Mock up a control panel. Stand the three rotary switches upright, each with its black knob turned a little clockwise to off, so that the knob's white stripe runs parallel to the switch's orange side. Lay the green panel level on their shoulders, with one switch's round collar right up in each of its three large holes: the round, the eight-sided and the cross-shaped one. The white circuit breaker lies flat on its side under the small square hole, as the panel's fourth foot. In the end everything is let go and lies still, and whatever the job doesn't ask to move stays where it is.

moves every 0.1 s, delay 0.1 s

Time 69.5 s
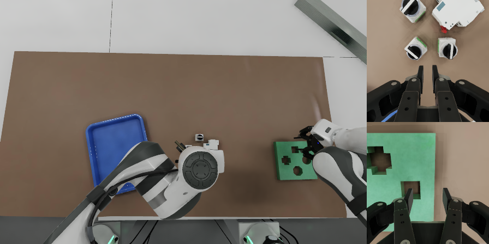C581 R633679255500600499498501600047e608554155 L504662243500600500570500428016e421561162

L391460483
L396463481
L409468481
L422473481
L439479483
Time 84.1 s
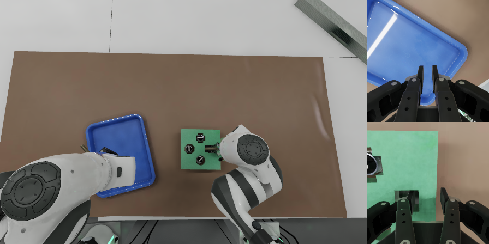C581 R541678250500600500600500499041e591555157 L452644239501600500570499428016e397554134

R498481501
R499465500
R501451497
R506441495
R511436493
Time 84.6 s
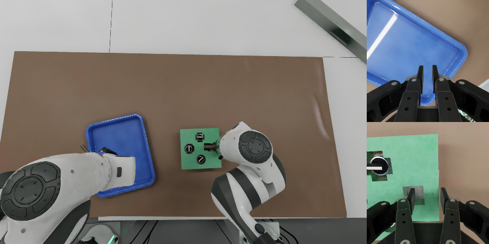C581 R540668253499600501600501499041e592555155 L452644239501600500570499428016e397554134

R527444492
R540453491
R560467491
R575476490
R579487488
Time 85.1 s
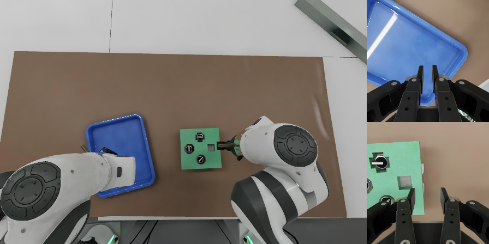C581 R553652254499600501600501498041e599553148 L452644239501600500570499428016e397554134

R576493485
R562496483
R549496483
R533496484
R521496485
